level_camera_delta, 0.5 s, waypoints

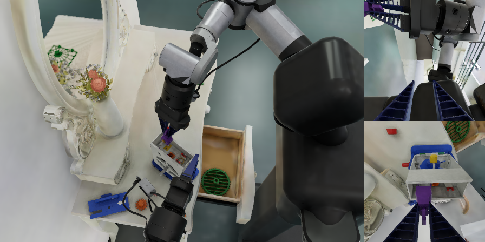R -48 865 442, -17 97 -16, 77 2 -64, 18. L 37 750 304, 35 0 94, 0 -100 0, 36. Camera 1124, 0 87 49, 100 0 0

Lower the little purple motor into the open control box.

R501528500500500500482 L500500500500500500501
